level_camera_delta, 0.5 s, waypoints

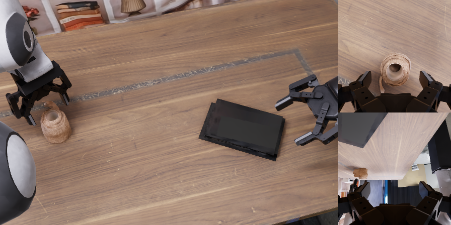R 250 706 475, -83 51 -25, 29 -1 -96, 85. L -290 800 572, 15 97 -17, -75 0 -66, 85. Camera 888, 0 81 58, 100 0 0

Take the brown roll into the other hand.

R500500500500500500501 L503529498502501501499
